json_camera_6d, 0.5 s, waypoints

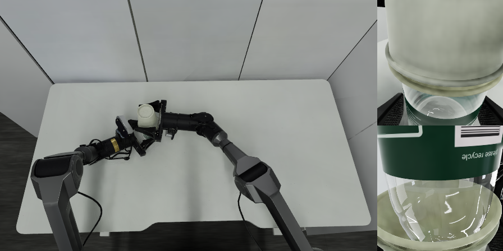R -164 -25 870, -100 -10 0, -9 90 -43, 79. L -145 18 956, 81 -35 47, 55 75 -37, 74. Camera 918, 1 -42 -91
{"right": {"position": [-0.164, -0.025, 0.870], "rotation": [-0.043, 0.432, 0.901, -0.089, 0.897, -0.434], "gripper": 0.079}, "left": {"position": [-0.145, 0.018, 0.956], "rotation": [0.226, -0.559, -0.798, 0.545, 0.751, -0.372], "gripper": 0.074}}

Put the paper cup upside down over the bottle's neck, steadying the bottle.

{"right": {"position": [-0.135, -0.034, 0.849], "rotation": [-0.040, 0.438, 0.898, -0.054, 0.896, -0.440], "gripper": 0.095}, "left": {"position": [-0.150, 0.020, 0.952], "rotation": [0.226, -0.559, -0.798, 0.545, 0.751, -0.372], "gripper": 0.095}}
